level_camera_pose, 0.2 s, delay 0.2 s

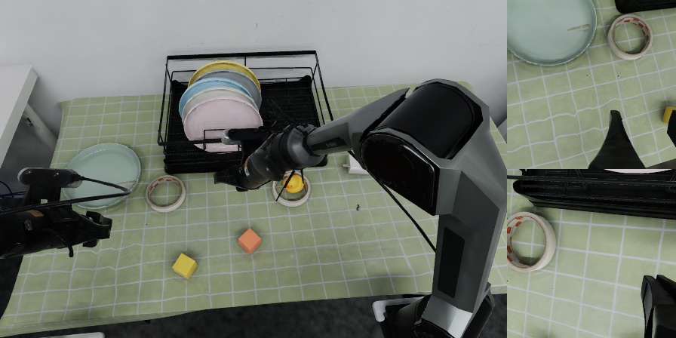R -22 629 354, -30 91 28, 94 24 23, 0. L -275 539 217, 17 89 42, 98 -12 -14, 43. Camera 702, 1 85 53, 100 -1 0
R494657338470591528594524523000 L431635304517589542598488486043

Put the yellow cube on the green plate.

R480656340479592534597514521014
